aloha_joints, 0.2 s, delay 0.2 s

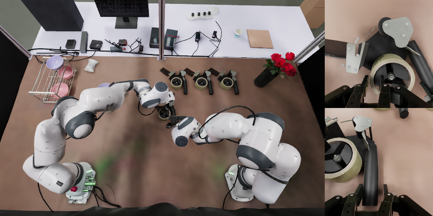R joints 55 26 -1 -130 -86 154 133, 359 -102 26, 56 2 -83, 3 -100 0, 43. L joints -28 42 -27 -94 24 130 -37, 443 10 65, -1 1 -100, -46 -89 0, 26. Camera 3 3 1182, 38 -1 -92, 1 -100 1
[-0.482, 0.741, -0.471, -1.634, 0.417, 2.270, -0.638, 0.30, 0.964, 0.447, -0.023, -2.276, -1.507, 2.688, 2.327, 0.49]

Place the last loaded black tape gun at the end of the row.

[-0.475, 0.724, -0.479, -1.639, 0.409, 2.259, -0.633, 0.30, 0.964, 0.447, -0.023, -2.276, -1.507, 2.688, 2.327, 0.49]
